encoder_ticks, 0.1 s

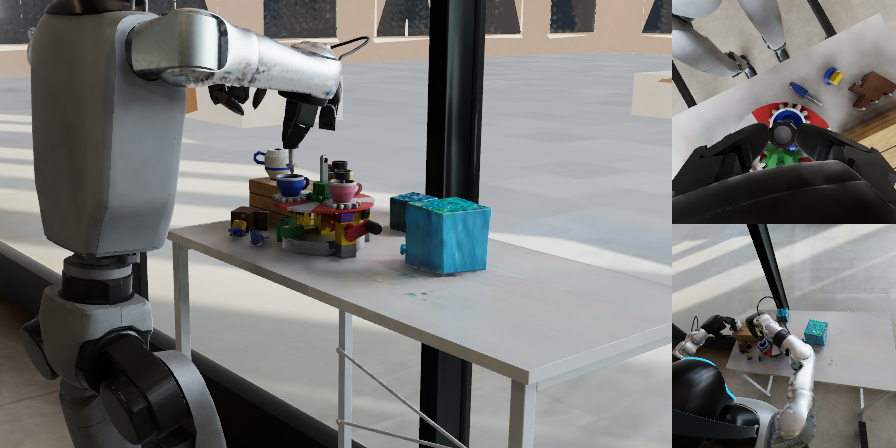R joints -82 -15 66 33 -7 10 29, 335 69 166, -37 12 -92, 49 87 -8, 22, tips -25 64 124, -24 92 117, -53 38 50. L joints -35 77 -32 -4 -16 1 -8, 326 166 209, -7 -60 -80, 85 -45 27, 16, tips 20 71 120, 21 91 122, 50 39 48. Camera -589 -1060 372, 65 72 -22, 74 -67 1
1112,1874,2802,2425,1968,2162,2376,22,-25,64,124,-24,92,117,-53,38,50,1653,2927,1679,2003,1866,2063,1951,16,20,71,120,21,91,122,50,39,48

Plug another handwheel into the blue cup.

1112,1879,2805,2433,1964,2153,2367,0,-25,64,124,-24,93,117,-53,38,50,1653,2927,1679,2003,1866,2063,1951,23,20,72,120,21,91,122,50,39,48
